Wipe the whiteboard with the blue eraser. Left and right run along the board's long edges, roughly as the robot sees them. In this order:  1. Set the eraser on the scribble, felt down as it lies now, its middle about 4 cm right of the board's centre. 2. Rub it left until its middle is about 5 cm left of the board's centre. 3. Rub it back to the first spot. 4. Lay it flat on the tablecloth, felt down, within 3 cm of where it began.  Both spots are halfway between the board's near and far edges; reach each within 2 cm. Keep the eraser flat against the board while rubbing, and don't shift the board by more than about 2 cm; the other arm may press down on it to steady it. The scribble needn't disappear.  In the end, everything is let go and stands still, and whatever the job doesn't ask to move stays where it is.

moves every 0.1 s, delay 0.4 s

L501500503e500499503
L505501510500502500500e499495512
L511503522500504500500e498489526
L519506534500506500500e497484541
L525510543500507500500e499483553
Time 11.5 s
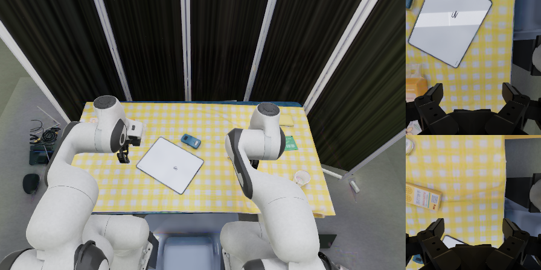C558 R558737371501600497495497400085e553651255 L431738377500600499498499400085e429651261

L531515549500508500500e502485561
L537521553500509500500e506489568
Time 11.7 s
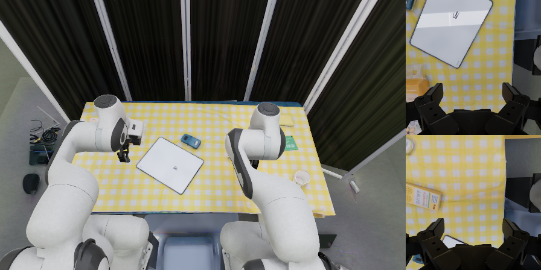C558 R558737371501600497495497400085e553651255 L431737378500600499497499400085e429650261

L543528555500509500500e511494573
L548535554500510500500e516501575
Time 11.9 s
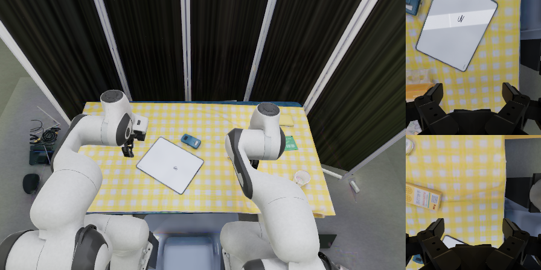C558 R558737371501600497495497400085e553651255 L436739387500600499492499400085e428646272

L552543551500510499500e521508574
L555549546500510499500e525516571
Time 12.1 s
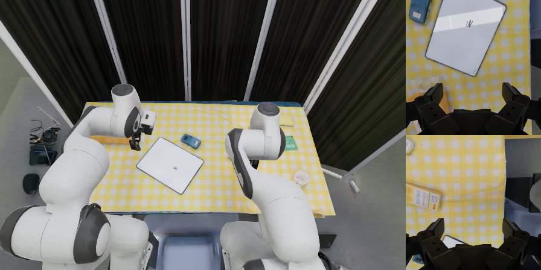C558 R558737371501600497495497400085e553651255 L442743397500600499485499401085e429644284

L556553539500510499500e528522566
L554553532500509500500e530526558
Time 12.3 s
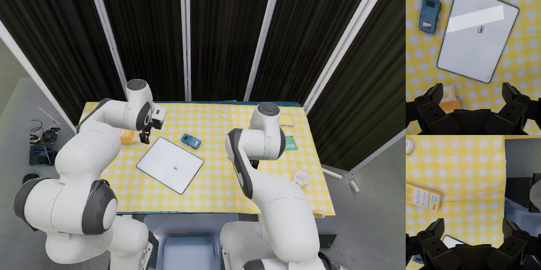C558 R558737371501600497495497400085e553651255 L451749408499600499478499402085e431643299

L549552525500508500500e530529549
L542549519500507500500e527528540
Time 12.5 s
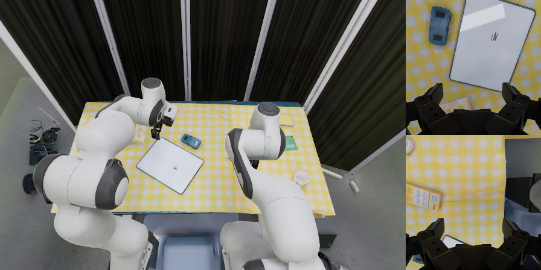C558 R558737371501600497495497400085e553651255 L459756416499600500472499404085e434644310

L534542513500506500500e523525530
L526531508500504500500e517520521
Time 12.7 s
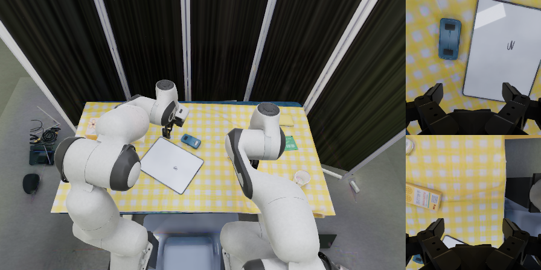C558 R558737371501600497495497400085e553651255 L474770425500600499464499407085e441650327

L515518505e510512511
L504506502e503504503
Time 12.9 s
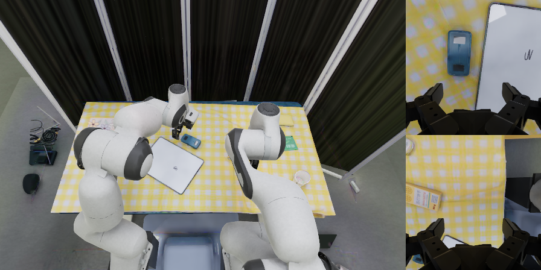C558 R558737371501600497495497400085e553651255 L482778429500600499459499409085e445654335

L501500500
hold
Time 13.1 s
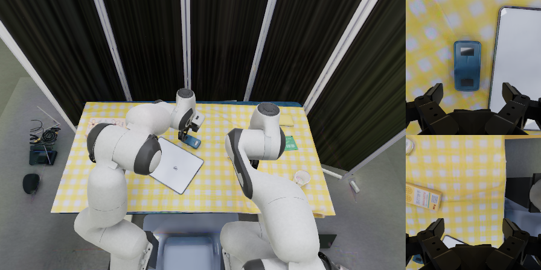C558 R558737371501600497495497400085e553651255 L490789432499600499454499411085e451660342

hold
hold
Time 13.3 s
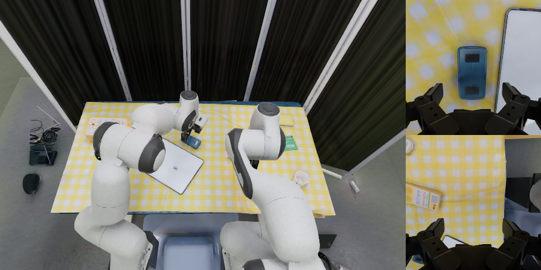C558 R558737371501600497495497400085e553651255 L492792433499600499454499411085e453663344

hold
L501511499500501500490
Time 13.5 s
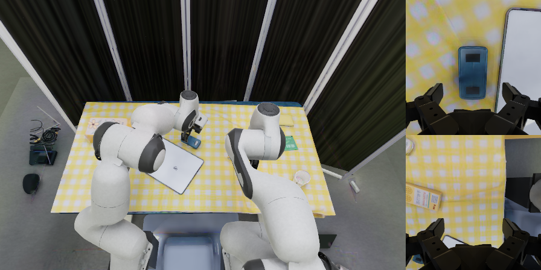C558 R558737371501600497495497400085e553651255 L493792433500600500454499411085e453663344

L501521499500502500490
L501529500501502499493
L501528502
L501521501
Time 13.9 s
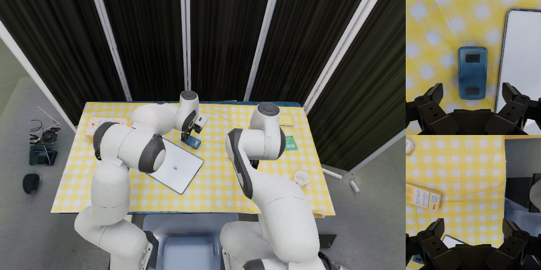C558 R558737371501600497495497400085e553651255 L493792433500600499454499411083e453663345

L501518501
L501512502
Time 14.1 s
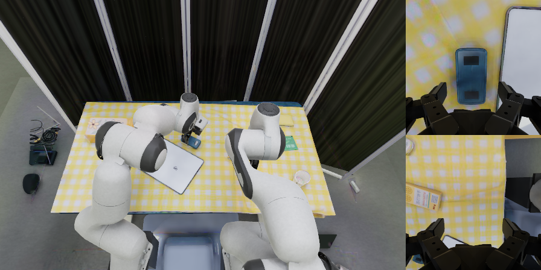C558 R558737371501600497495497400085e553651255 L493795432499600499453499412075e454664346

L501508502
L501503501500500500460
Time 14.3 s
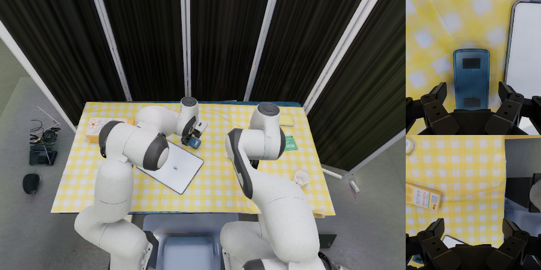C558 R558737371501600497495497400085e553651255 L493802432500600500452500412075e455667348

L501502501500500500460
L501502501500500500460
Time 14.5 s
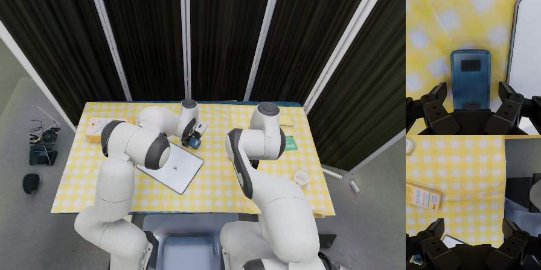C558 R558737371501600497495497400085e553651255 L493806432500600500452500412075e456669350

L501501501500500500460
L501496501500500500460
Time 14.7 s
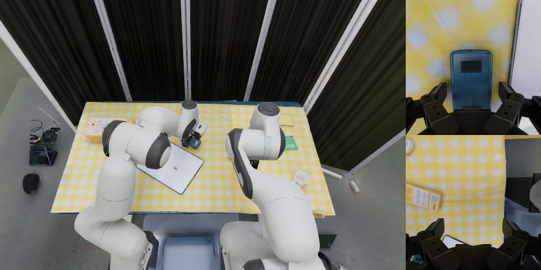C558 R558737371501600497495497400085e553651255 L493807432500600500452500412073e456669350

L500492500500500500460
L500480500500500500460
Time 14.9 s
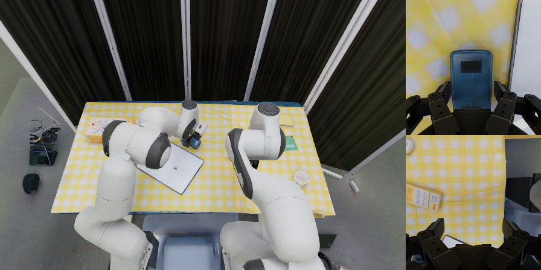C558 R558737371501600497495497400085e553651255 L493807432500600500452500412057e456670351

L500471499
L500479499
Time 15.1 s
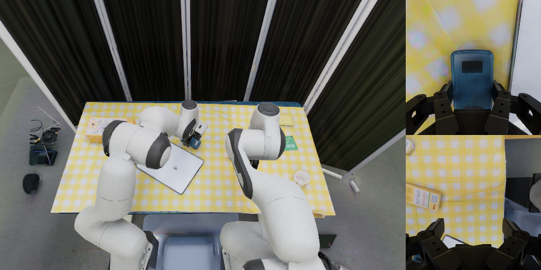C558 R558737371501600497495497400085e553651255 L493807432500600500452500412052e456670351

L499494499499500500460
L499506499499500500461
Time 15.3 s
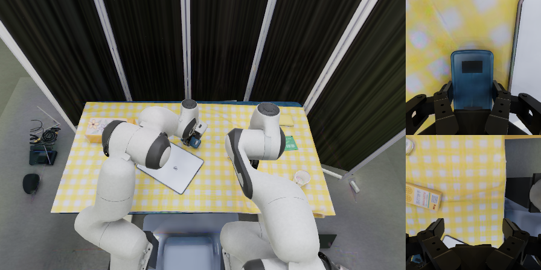C558 R558737371501600497495497400085e553651255 L493805433500600500452500412052e456668350

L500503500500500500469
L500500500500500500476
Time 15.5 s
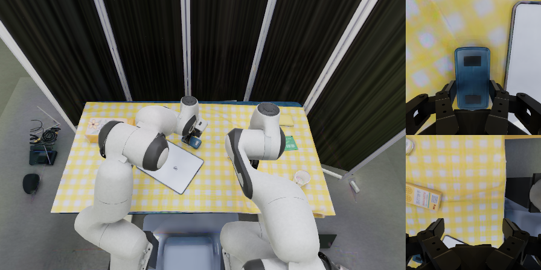C558 R558737371501600497495497400085e553651255 L493799433500600500452500412044e455666347

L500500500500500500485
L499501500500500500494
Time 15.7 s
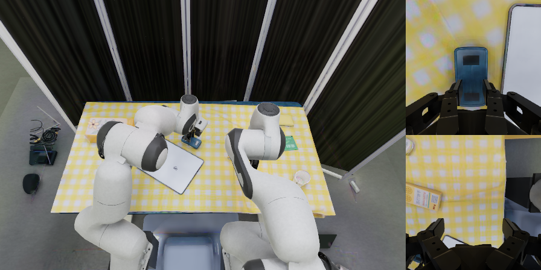C558 R558737371501600497495497400085e553651255 L493799432500600500452500412027e454665347

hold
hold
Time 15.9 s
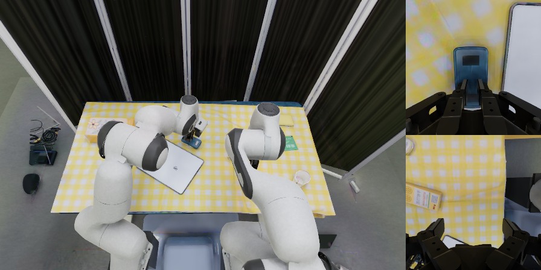C558 R558737371501600497495497400085e553651255 L493799433500600500452500412010e454666347

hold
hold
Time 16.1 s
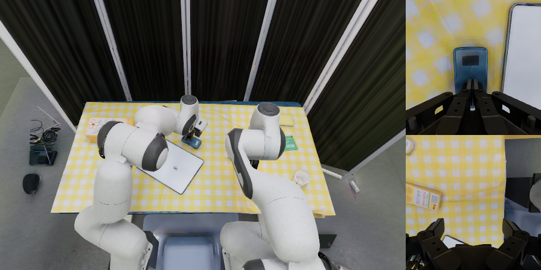C558 R558737371501600497495497400085e553651255 L493799432500600500452500412001e454666347

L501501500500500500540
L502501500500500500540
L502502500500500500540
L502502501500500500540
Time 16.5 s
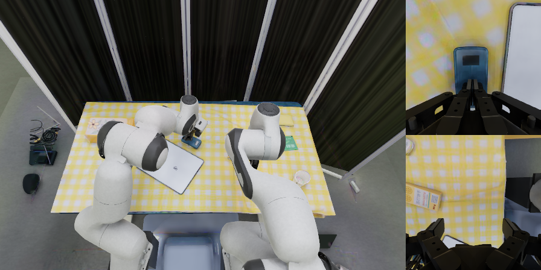C558 R558737371501600497495497400085e553651255 L493799432500600500452500412001e454666347

L501502501500500500540
L501503501500500500540
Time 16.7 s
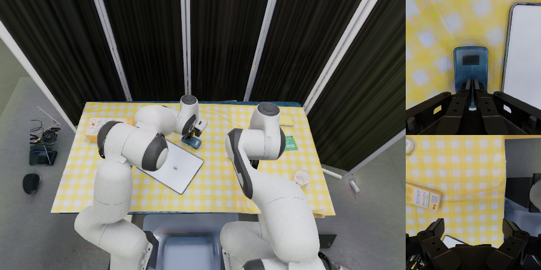C558 R558737371501600497495497400085e553651255 L493799432500600500452500412009e454666347

L501504501500500500540
L501505501500500500537
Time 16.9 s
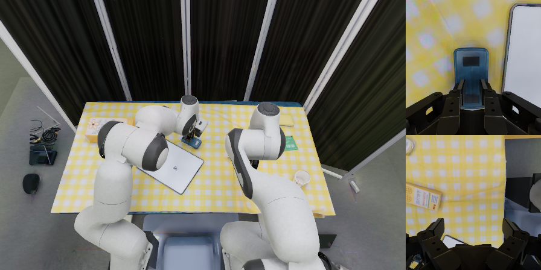C558 R558737371501600497495497400085e553651255 L493799432500600500452500412026e454666347

L501509501500500500520
L501513500500500500511
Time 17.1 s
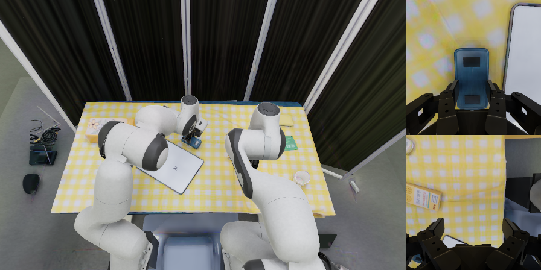C558 R558737371501600497495497400085e553651255 L493800433500600500452500412044e455666348

L501515500
L501513501
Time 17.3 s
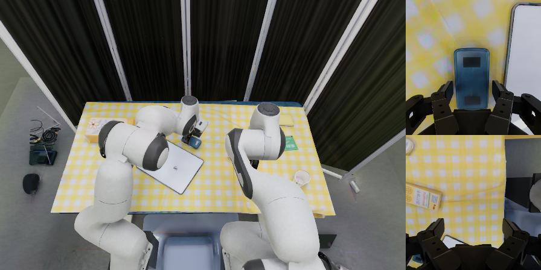C558 R558737371501600497495497400085e553651255 L493801433500600500452500412061e455667348

L501508501500500500495
L500506501500500500495
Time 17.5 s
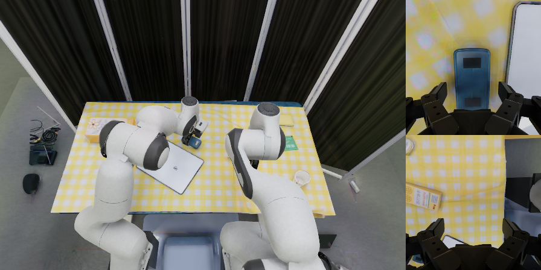C558 R558737371501600497495497400085e553651255 L494802433500600499452500412074e455667348

L500504500500500500460
L500502501500500500460
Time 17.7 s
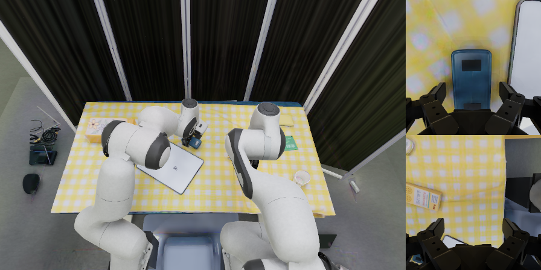C558 R558737371501600497495497400085e553651255 L494806432500600499452500412077e456669350

L500500501500500500460
L500500501500500500460
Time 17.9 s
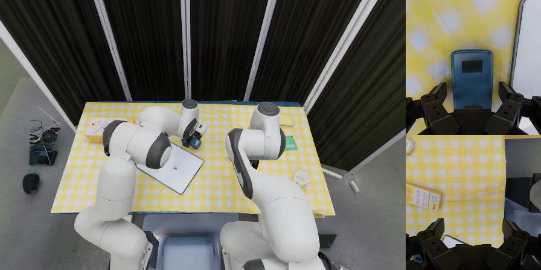C558 R558737371501600497495497400085e553651255 L494807433500600499452499412073e456670351

L500496500500500500460
L500491499500500500460
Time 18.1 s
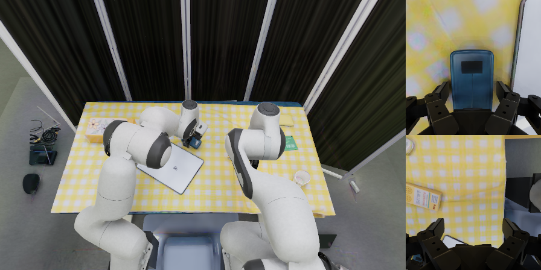C558 R558737371501600497495497400085e553651255 L494808433500600499452499412063e456670351

L500479499500500500460
L500470498
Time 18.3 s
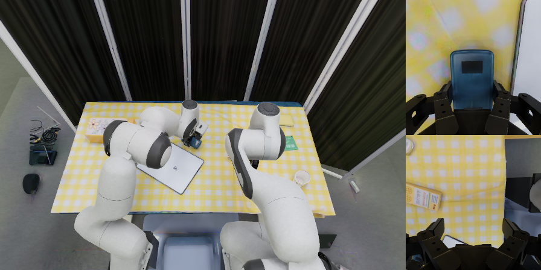C558 R558737371501600497495497400085e553651255 L494808433500600500452500412052e456670351

L500479499
L499494498
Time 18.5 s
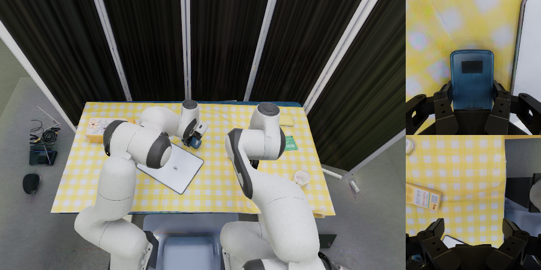C558 R558737371501600497495497400085e553651255 L494807433500600500452500412052e456670351

L499505499
L500502500
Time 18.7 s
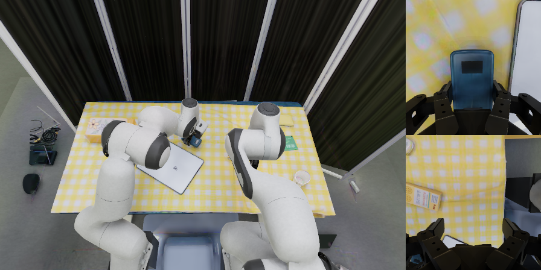C558 R558737371501600497495497400085e553651255 L494803433500600500452500412052e455668349

L500497501
hold
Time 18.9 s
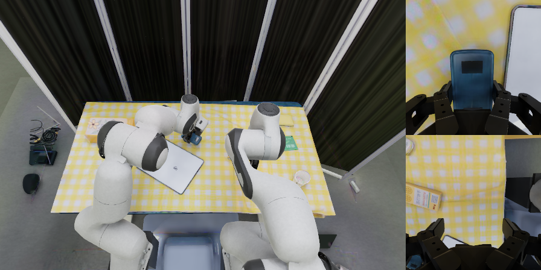C558 R558737371501600497495497400085e553651255 L494798433500600500452500412052e454666347

hold
hold
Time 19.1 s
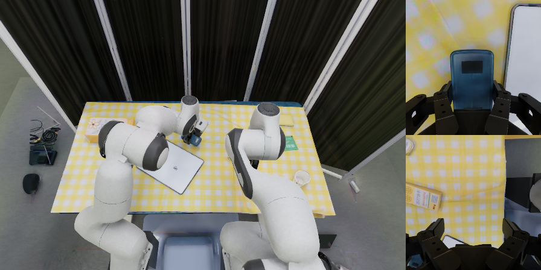C558 R558737371501600497495497400085e553651255 L494800433500600500452500412052e455666348

hold
L495496491
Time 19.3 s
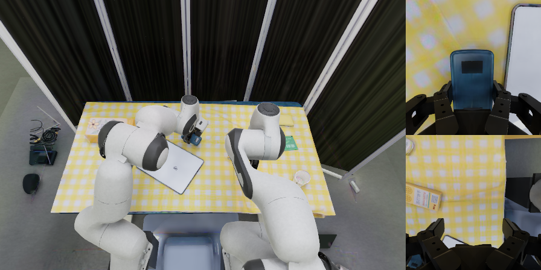C558 R558737371501600497495497400085e553651255 L494799433500600500452500412052e455666348

L491492482
L486490471
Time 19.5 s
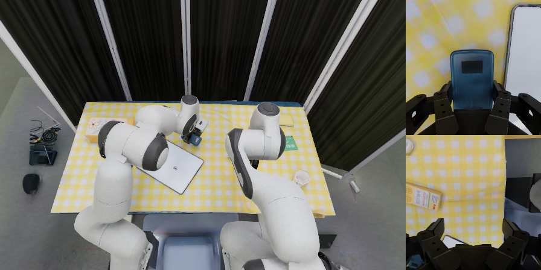C558 R558737371501600497495497400085e553651255 L494799433500600500452500412052e454666348

L484492469
L488497477
L489498478
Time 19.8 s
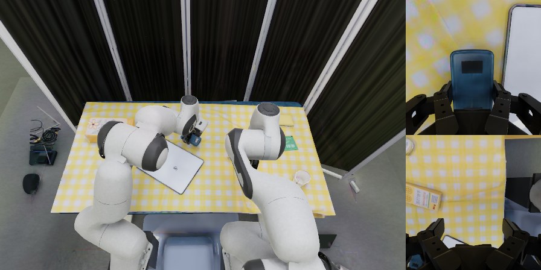C558 R558737371501600497495497400085e553651255 L493799432500600499452499412052e454666347

L487498475
L488498477
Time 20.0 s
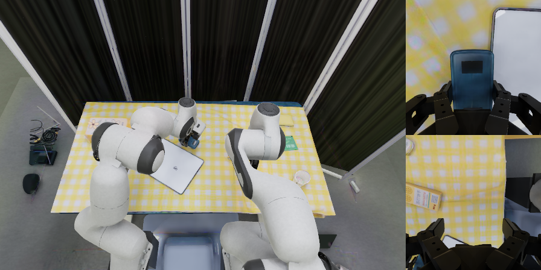C558 R558737371501600497495497400085e553651255 L490796425500600499452499412052e452661342

L488499477
L487502476
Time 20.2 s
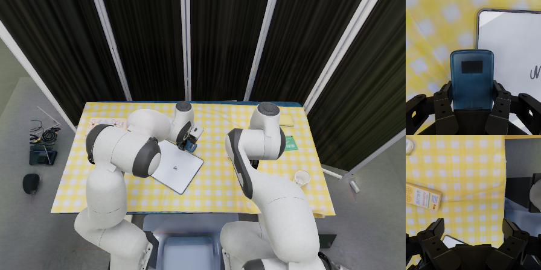C558 R558737371501600497495497400085e553651255 L488796420500600499452499412052e451658339

L488503477
L488504477
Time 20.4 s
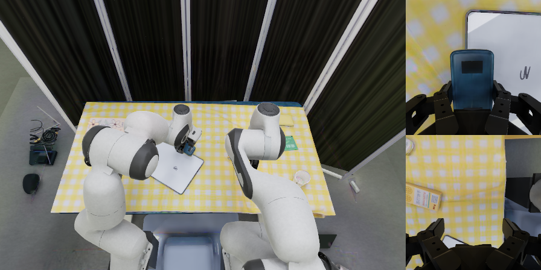C558 R558737371501600497495497400085e553651255 L485795414500600499452499412052e449656336

L489507478
L489508479
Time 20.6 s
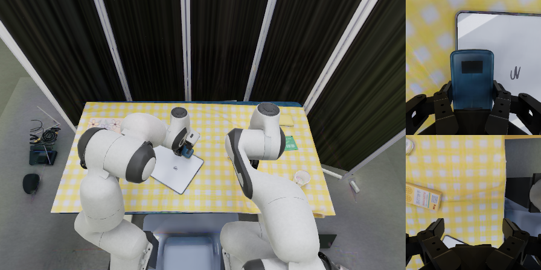C558 R558737371501600497495497400085e553651255 L483795410500600499452499412052e448654333

L491509484
L494509489
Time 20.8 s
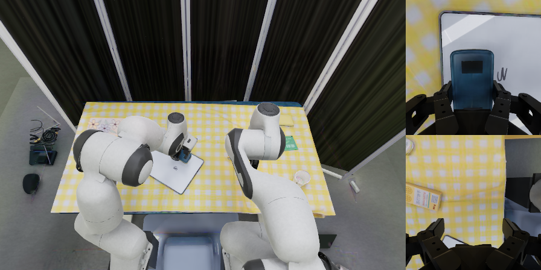C558 R558737371501600497495497400085e553651255 L480796405500600499452499412052e446652330

L494511489
L496511493
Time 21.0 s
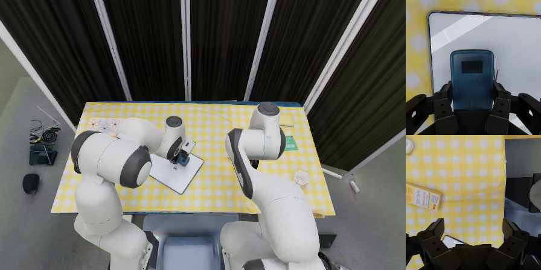C558 R558737371501600497495497400085e553651255 L478797401500600499452499412052e446651329

L499510498
L499509499
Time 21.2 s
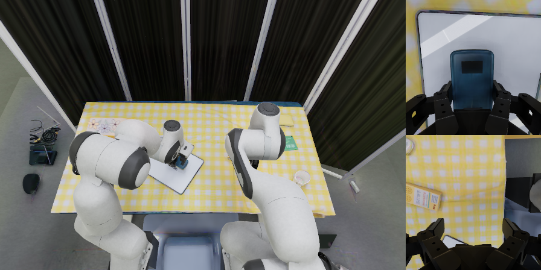C558 R558737371501600497495497400085e553651255 L476799397500600499452499412052e445651328

L500508500
L500507500
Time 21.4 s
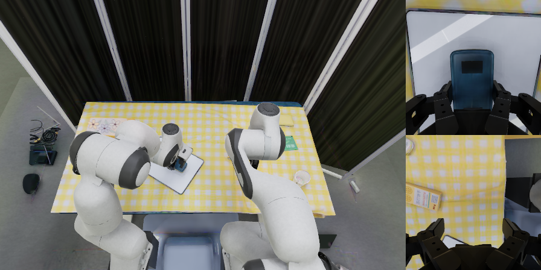C558 R558737371501600497495497400085e553651255 L475802394500600499452499412052e445651328

L500505501
L500505501
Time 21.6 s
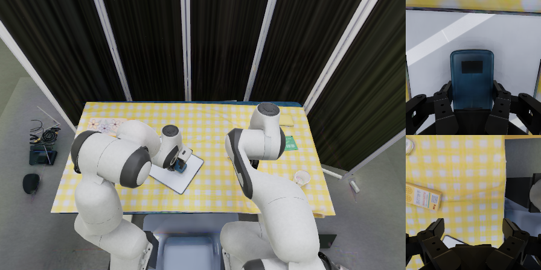C558 R558737371501600497495497400085e553651255 L475803394500600499452499412052e446651329

L501504502
L501505502
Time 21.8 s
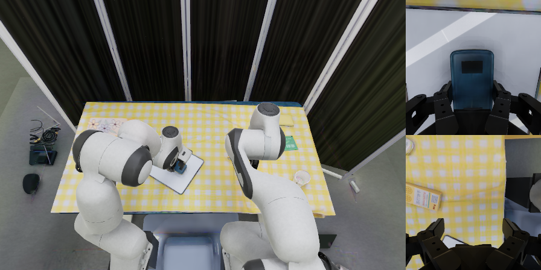C558 R558737371501600497495497400085e553651255 L474805393500600499452499412052e446652330

L501505502
L501504501
